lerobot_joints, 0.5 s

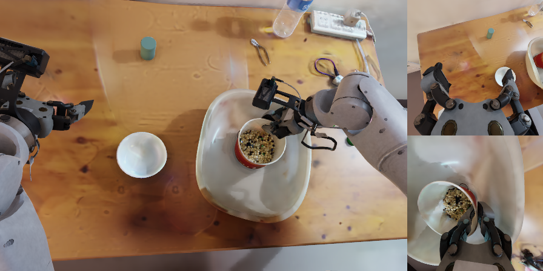R joints -42 -62 40 -69 -40 -33 62, 476 -120 52, 10 44 -89, 87 -47 -13, 5. L joints 83 -85 -117 -117 60 -34 -70, 455 343 240, 78 -23 -58, -27 -96 2, 121. Camera 142 205 874, 34 -19 -92, -4 -98 18
{"right_j1.pos": -41.8, "right_j2.pos": -61.8, "right_j3.pos": 40.4, "right_j4.pos": -69.2, "right_j5.pos": -40.2, "right_j6.pos": -33.0, "right_j7.pos": 62.0, "right_grip.pos": 4, "left_j1.pos": 83.3, "left_j2.pos": -85.4, "left_j3.pos": -116.9, "left_j4.pos": -117.3, "left_j5.pos": 60.2, "left_j6.pos": -33.9, "left_j7.pos": -70.1, "left_grip.pos": 100}

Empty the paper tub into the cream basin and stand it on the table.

{"right_j1.pos": -41.6, "right_j2.pos": -60.3, "right_j3.pos": 41.2, "right_j4.pos": -74.3, "right_j5.pos": -37.1, "right_j6.pos": -30.7, "right_j7.pos": 66.5, "right_grip.pos": 2, "left_j1.pos": 83.3, "left_j2.pos": -85.4, "left_j3.pos": -116.9, "left_j4.pos": -117.3, "left_j5.pos": 60.2, "left_j6.pos": -33.9, "left_j7.pos": -70.1, "left_grip.pos": 100}
